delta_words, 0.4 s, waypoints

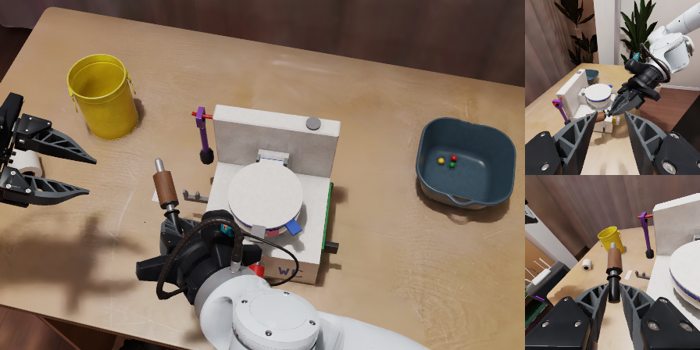R -111 646 304, -47 46 75, 87 39 31, 15. L -208 542 321, 91 42 -5, -6 0 -100, 40. Camera 809, 0 86 51, 100 0 0

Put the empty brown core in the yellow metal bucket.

R right 22 up 31 away 2 tipaway 13 ccw 31 tipright 3 close 15 L right 0 open 1
